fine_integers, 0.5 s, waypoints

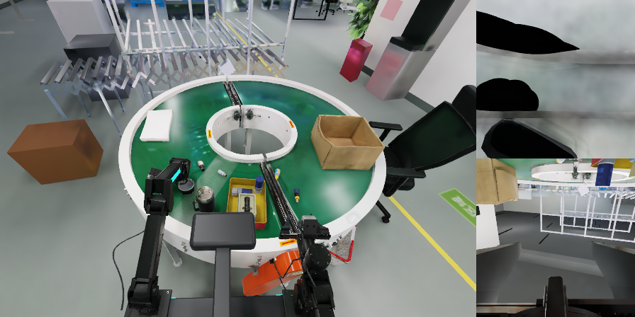R 244 -262 184, 100 -4 -7, 3 100 -3, 84. L 499 378 13, 0 84 -54, -100 -1 -2, 32. Camera -124 -8 870, 69 -3 -72, -1 -100 3
24355,-26200,18426,36,16386,-528,8380,49938,37811,1324,-16282,15968,8740,3173

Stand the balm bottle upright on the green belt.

24354,-26198,18430,36,16385,-526,8380,49860,37822,1355,-16261,15997,8802,456
